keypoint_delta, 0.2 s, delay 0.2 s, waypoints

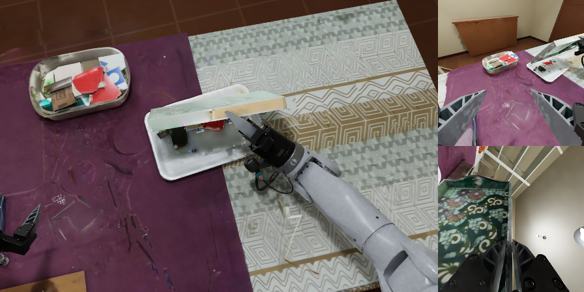R 22 800 371, -79 -41 45, 12 -83 -55, 8. L -385 789 174, 19 55 81, 97 3 -25, 78. Camera 1005, 0 94 35, 100 0 0

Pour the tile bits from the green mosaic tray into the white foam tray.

R498503498501495495499508504
